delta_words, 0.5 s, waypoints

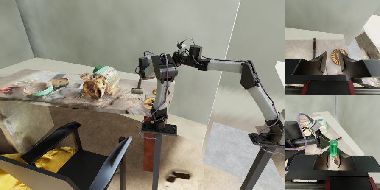R 182 358 1098, -76 0 64, 64 0 76, 22. L 65 460 1159, 33 13 94, 94 -9 -32, 45. Camera 655, 0 49 87, 100 0 0

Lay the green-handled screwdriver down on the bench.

R right 0 tipaway 0 close 22 L right 65 up 17 near 75 tipaway 11 cw 14 tipright 3 open 1
